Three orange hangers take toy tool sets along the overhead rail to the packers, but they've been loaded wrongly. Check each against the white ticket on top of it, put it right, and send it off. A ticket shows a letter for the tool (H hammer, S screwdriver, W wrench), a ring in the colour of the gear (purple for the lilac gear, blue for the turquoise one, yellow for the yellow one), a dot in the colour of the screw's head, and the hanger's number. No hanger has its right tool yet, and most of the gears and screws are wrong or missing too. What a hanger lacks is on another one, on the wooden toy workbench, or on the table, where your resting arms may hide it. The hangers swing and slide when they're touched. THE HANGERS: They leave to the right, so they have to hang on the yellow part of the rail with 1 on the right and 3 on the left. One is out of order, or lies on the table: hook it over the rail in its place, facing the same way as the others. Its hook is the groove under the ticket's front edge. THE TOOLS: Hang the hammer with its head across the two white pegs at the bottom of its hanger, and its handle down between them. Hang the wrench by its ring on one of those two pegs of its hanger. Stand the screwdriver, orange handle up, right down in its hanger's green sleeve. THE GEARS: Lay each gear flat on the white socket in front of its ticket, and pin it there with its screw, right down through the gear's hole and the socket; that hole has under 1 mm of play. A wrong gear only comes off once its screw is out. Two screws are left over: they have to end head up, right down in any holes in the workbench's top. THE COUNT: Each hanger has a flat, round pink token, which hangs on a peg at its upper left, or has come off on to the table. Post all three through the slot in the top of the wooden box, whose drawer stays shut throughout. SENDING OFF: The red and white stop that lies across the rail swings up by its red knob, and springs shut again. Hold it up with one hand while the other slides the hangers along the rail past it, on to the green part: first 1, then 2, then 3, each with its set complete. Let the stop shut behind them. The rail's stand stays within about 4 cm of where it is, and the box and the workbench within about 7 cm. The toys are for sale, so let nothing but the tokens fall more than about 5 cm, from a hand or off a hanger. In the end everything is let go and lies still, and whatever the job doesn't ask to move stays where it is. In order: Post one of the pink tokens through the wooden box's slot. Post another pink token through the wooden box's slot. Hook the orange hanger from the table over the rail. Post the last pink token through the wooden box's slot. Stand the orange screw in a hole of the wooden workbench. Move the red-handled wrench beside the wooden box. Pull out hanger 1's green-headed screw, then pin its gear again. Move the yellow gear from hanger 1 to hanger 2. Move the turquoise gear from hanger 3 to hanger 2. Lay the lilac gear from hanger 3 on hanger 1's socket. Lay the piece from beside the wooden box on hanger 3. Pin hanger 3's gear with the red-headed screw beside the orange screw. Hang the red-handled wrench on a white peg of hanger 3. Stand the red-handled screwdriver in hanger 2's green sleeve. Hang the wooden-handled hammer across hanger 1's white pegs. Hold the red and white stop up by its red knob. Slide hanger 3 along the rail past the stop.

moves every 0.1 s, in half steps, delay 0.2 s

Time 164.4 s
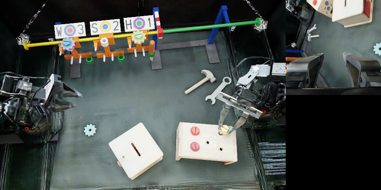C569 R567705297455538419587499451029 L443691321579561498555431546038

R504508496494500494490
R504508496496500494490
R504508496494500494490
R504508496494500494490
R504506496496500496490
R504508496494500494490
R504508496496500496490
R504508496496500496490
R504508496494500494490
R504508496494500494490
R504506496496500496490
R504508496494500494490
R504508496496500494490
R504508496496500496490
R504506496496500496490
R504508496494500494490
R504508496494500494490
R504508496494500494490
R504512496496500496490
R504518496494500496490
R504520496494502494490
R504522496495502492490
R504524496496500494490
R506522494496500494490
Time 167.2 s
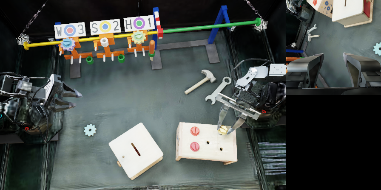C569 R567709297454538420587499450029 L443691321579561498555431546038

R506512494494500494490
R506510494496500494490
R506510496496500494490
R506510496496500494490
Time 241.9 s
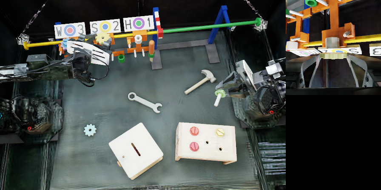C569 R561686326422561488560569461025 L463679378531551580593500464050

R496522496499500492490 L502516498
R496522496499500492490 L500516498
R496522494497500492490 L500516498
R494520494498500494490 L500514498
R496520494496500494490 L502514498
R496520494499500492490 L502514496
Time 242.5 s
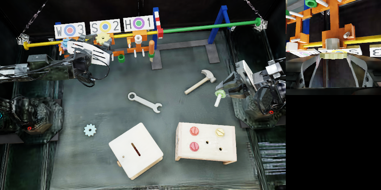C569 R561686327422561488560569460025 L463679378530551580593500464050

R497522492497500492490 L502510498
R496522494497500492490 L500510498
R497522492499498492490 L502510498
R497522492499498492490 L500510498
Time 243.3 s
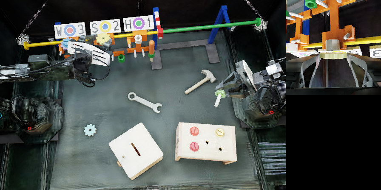C569 R561686326422561488560569461025 L463680378530552580594501465050

R496520496496502494490 L502508498
R496520494496500494490 L502508498
R496522496499500492490 L502508498
R496522494499500492490 L502508498
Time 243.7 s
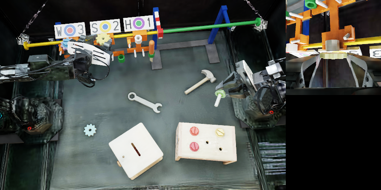C569 R561686326422561488560569460025 L463680378530552580594501465050

R496520494499500492490 L502508496
R497520492497498492490 L502508498
R497520492496498494490 L500510498
R496520494496500494490 L500508498
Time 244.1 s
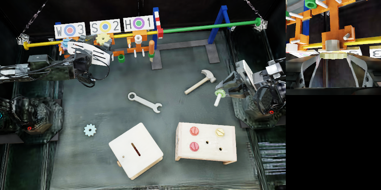C569 R561686326422561488560569461025 L463680378530552580594501465050

R496522494497500492490 L502508498
R496522496497500492490 L500508498
R496520494497500492490 L502510498500502502514
R496522496499502492490 L502508498500502502513
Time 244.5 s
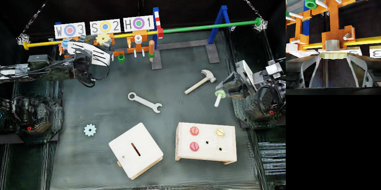C569 R561686326422561487561569461025 L463680378530552580594501465050

R496522496499502492490 L500508498500500502510
R497520492499498492490 L500508498
R496522494497500492490 L500508498
R496522494497500492490 L500508498
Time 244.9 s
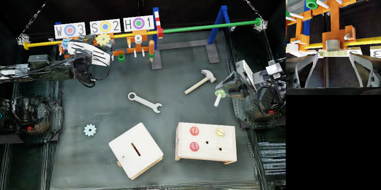C569 R561686326422561488560569460025 L463680378530552580593500464061

R496520494498500494490 L500508498
R496522494499500492490 L500508498
R496522494499500492490 L502508498
R497522492497498492490 L500508498
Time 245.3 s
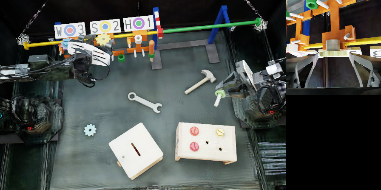C569 R561686327422561489560569460025 L463680378530552580593500464061

R497522492497498492490 L500506498
R496522494497500492490 L502506498
R496522494497500492490 L500508500
R496522496499500492490 L500508498
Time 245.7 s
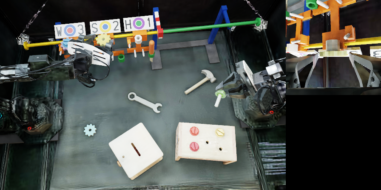C569 R561686326422561488560569461025 L463680378530552580593500464061

R496520496497500492490 L502506498
R496522496499500492490 L500508498
R496520496496502494490 L500508498
R496522494497500492490 L502508498
R497522492497498492490 L500508500
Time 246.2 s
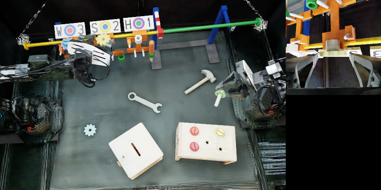C569 R561686327422561489560569460025 L463680378530552580593500464061

R496518494498500494490 L500508500
R496522494499500492490 L500506498
R497522492499500492490 L500508498
R497522492497498492490 L500508498
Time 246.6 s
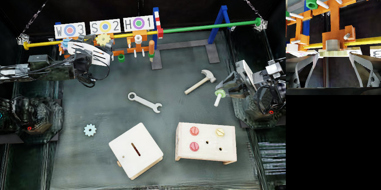C569 R561686327422561488560569460025 L463680378530552580593500464061

R497520492496498494490 L502508498
R494520494496500494490 L502508498
R496522496499500492490 L500506500
R496522494497500492490 L500506500
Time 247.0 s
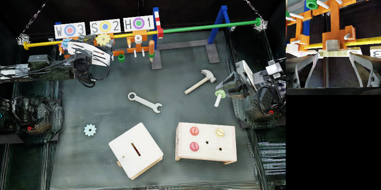C569 R561686326422561488560569460025 L463680378530552580593501464061

R496522494497500492490 L500506500
R496522494499500492490 L500506500
R496522494499500492490 L500506498
R496522494499500492490 L500506500
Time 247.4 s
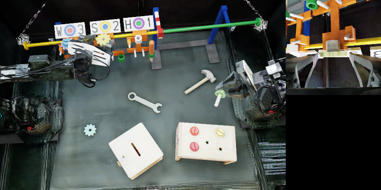C569 R561686327422561488560569460025 L463680378530552580593501464061

R497524492497498492490 L500506498
R497522492497498492490 L500506498
R497522492497500492490 L500506500
R496520494496500494490 L500506500
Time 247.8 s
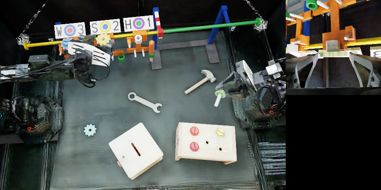C569 R561686326422561488560569461025 L463680378530552580593501464061

R497522492499500492490 L500506500
R496522494499500492490 L498506500
R497522492499498492490 L498506500
R497522492497498492490
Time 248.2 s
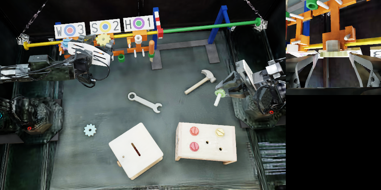C569 R561686327422561489560569460025 L463681378530552580593501464061

R496522494497498492490
R496520496497500492490
R496522496497500492490
R496522494499500492490
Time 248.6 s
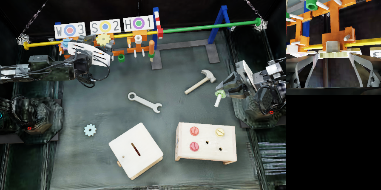C569 R561686327422561488560569460025 L463681378530552580593501464061

R496520494499500492490
R496520494499500492490
R497520492496500494490
R497520492496500494490
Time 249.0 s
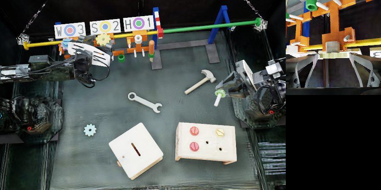C569 R561686327422561489560569460025 L463681378530552580593501464061

R497522490497498492490
R497522492497498492490
R497522492499498492490
R496522494499500492490
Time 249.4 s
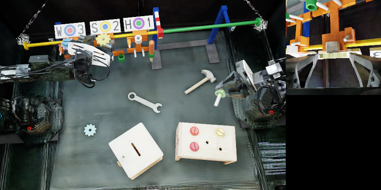C569 R561686326422561488560569461025 L463681378530552580593501464061

R496522494497500492490
R496520494497500492490
R496522494497500492490
R496520494499500492490
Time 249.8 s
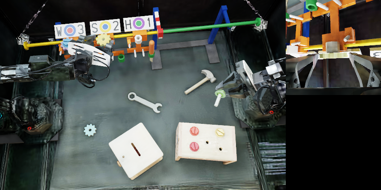C569 R561686326422561488560569460025 L463681378530552580593501464061

R496520494498500494490
R496520494498500494490
R497522492497498492490
R497522492497498492490
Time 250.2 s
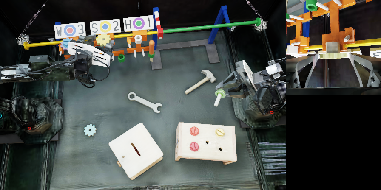C569 R561686327422561489560570460025 L463681378530552580593501464061

R496520494496500494490
R496520496497500492490
R496522494497500492490
R496520496497502492490
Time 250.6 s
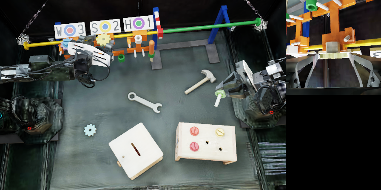C569 R561686326422561487561569461025 L463681378530552580593501464061

R496520494497500492490
R497522492499500492490
R496522494499500492490
R497522492499498492490
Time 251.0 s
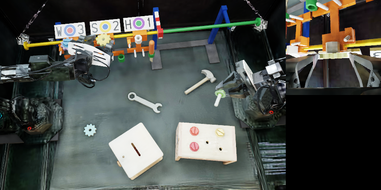C569 R561686327422561489560569460025 L463681378530552580593501464061

R497522492497498492490
R496520494496500494490
R496522496497500492490
R496522494499500492490
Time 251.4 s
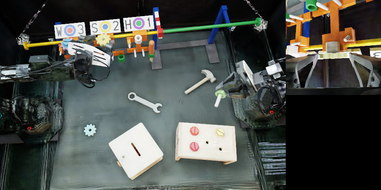C569 R561686326422561488560569461025 L463681378530552580593501464061

R496520496496500494490
R496522494499500492490
R496522494497500492490
R496522494499500492490
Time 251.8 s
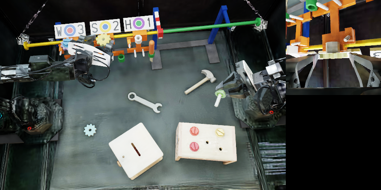C569 R561686327422561488560569460025 L463681378530552580593501464061

R496520494497500492490
R497522492497500492490
R497522492497498492490
R496522494499498492490 L495482484
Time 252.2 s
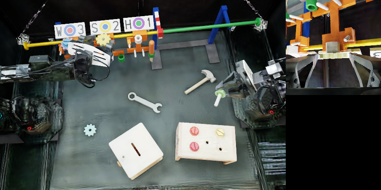C569 R561686327422561488560569460025 L463681378530552580593501464061

R494520496498500494490 L490460467
R496522496499500492490 L492458469
R496522494497500492490 L496462480
R496522494497500492490 L491468485496500496500
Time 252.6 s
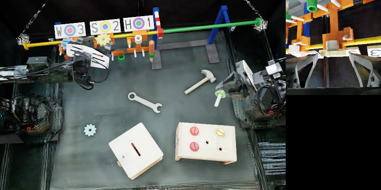C569 R561686326422561488560570461025 L461678374529553580593503464061

R496522494497500492490 L487466483492496493500
R496522494497500492490 L481472481481490487500
R496524496499500492490 L475480480471484482500
R496522496499500492490 L475486482466482477500
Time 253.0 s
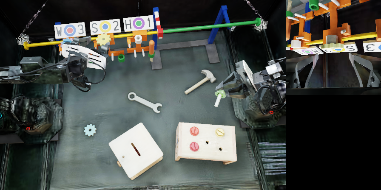C569 R561686326422561487560569460025 L459675371528556578594498467061

R496520496499500492490 L475490486462480477500
R496520496497500492490 L475492490462478477500
R496522496499500492490 L475492490462476477500
R496522494497502492490 L477492486462478475500
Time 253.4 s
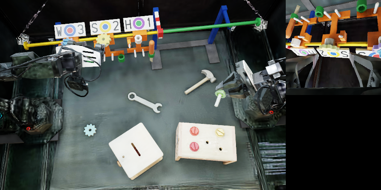C569 R561686326422561487561569461025 L455675367527569567596482480061

R496520494496500494490 L477492486462478475500
R497520492498498494490 L477488488462478475500
R496522494499500492490 L477488490462478477500
R496520494499500492490 L475488492462476477500
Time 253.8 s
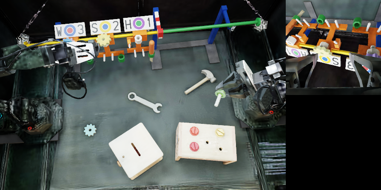C569 R561686326422561488560569461025 L451676364528580554595468498061

R497522492497498492490 L474488494462476477500
R497520492496500494490 L474488496462474475500
R496520494496500494490 L474490500464474477500
R496522494499500492490 L474490500464472477500
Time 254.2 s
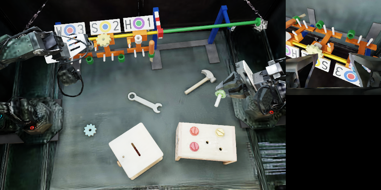C569 R561686327422561488560569460025 L446676363531587538589459520061

R496520494497500492490 L476488500464472477500
R496522494497500492490 L476486502464472477500
R496520494498498494490 L478484502466472475500
R496520494498500494490 L478484504466474475500
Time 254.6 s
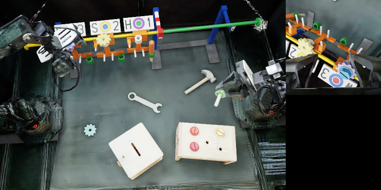C569 R561686326422561488560569460025 L441677363536590524579457544061

R496520494497500492490 L480480504468474476500
R496520494497500492490 L479478508468474474500
R496520494498500494490 L479474508468474474500
R496520494499500492490 L479472510470474472500
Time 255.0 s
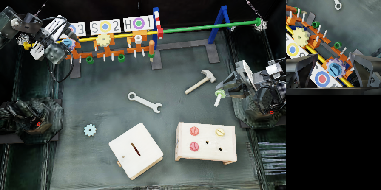C569 R561686326422561488560569460025 L436676363544589512564460565061

R497522492497498492490 L479472510470476472500
R496520494496498494490 L479472512470476472500
R496520496496500494490 L479474514468476472500
R496520496496502494490 L483478517468478472500
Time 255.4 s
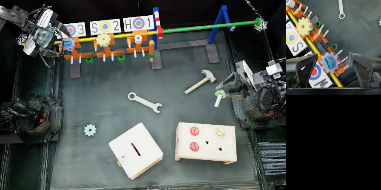C569 R561686326422561488561569461025 L431673364555583504546466582061

R496522494499500492490 L483482519468478472500
R497522492499498492490 L482482523468478472500
R497522492497498492490 L480482521468478470500
R497520492497498492490 L480488523466478469500
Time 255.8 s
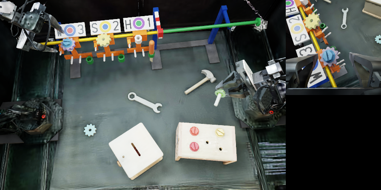C569 R561686327422561488560569460025 L428670367567574497529477593061

R496520494497500492490 L482490523468478470500
R496522496499502492490 L489492517478486478500
R496520494498500494490 L499500512487490485500
R497520492496498494490 L508506507491494487500
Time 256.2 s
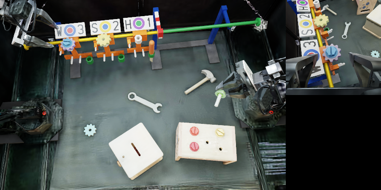C569 R561686327422561489560569460025 L424669371578563494515490598061

R496520494497500492490 L512510507493494489500
R496520496497502492490 L509512509493494489500
R496522494497500492490 L509510509495494490500
R496522494499500492490 L510510507495496490500
